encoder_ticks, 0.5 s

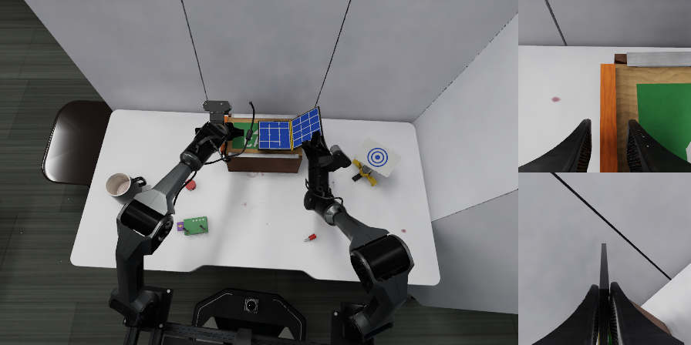R joints 28 113 -58 38 -48 24, 501 -167 210, 99 -2 -12, -10 -65 -75, 6. L joints -24 123 -106 22 46 -37, 530 131 165, 58 2 -82, 4 -100 0, 25. Camera 52 -18 996, 37 3 -93, 7 -100 0
2366,3333,1394,2480,1497,2326,6,1777,3446,846,2294,2569,1628,25

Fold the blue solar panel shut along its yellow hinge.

2385,3323,1358,2486,1503,1871,0,1777,3446,846,2294,2569,1628,26
